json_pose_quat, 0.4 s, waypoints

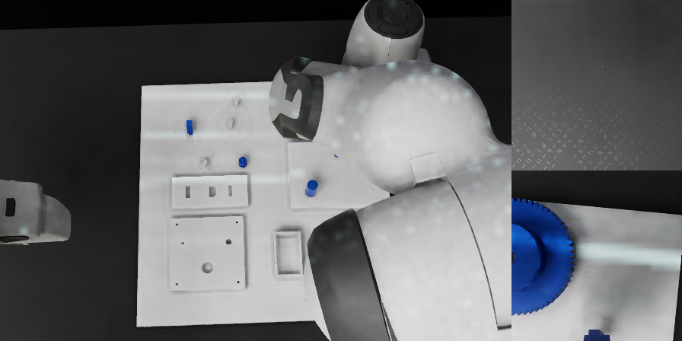R 561 -204 40, 0 1 -100, 8 -100 -1, 11. L 371 298 132, 0 0 -100, 0 -100 0, 33. Camera 147 -23 1006, 32 -2 -95, -6 -100 0
{"right": {"position": [0.561, -0.204, 0.040], "rotation": [0.004, -0.999, -0.040, 0.001], "gripper": 0.011}, "left": {"position": [0.371, 0.298, 0.132], "rotation": [0.002, 1.000, 0.000, 0.002], "gripper": 0.033}}

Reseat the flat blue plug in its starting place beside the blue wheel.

{"right": {"position": [0.563, -0.204, 0.033], "rotation": [-0.001, -0.999, -0.042, 0.003], "gripper": 0.004}, "left": {"rotation": [0.001, 1.000, 0.000, 0.003]}}
